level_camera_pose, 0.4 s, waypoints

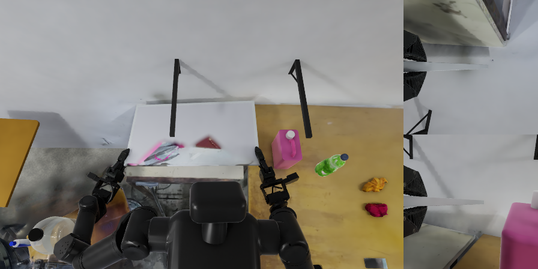R 252 1156 394, -25 18 95, 12 98 -15, 13. L -394 1226 411, 37 11 92, -10 -98 15, 13. Camera 1338, -1 92 38, 100 1 0
R563789348475518595512598485013 L402807353537511592490402515013

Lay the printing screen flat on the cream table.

R561793350475516596512598487000 L399808354536511593492401515000
